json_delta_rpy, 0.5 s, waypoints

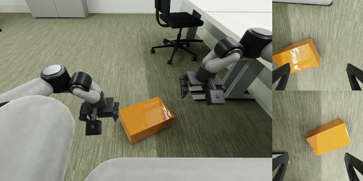R 405 -168 713, 2 1 -100, 1 100 1, 89. L 353 177 629, -1 -5 -100, -5 100 -5, 89. Base. Camera 63 59 1078, 71 -1 -70, 0 -100 2

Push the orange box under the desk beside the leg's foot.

{"left": {"position": {"x": 0.5, "y": 0.0, "z": -0.1}, "rotation": {"roll": 0.0, "pitch": -0.1, "yaw": 0.0}}, "base": {"forward": 14.2, "left": 19.9, "turn_left": -0.5}}
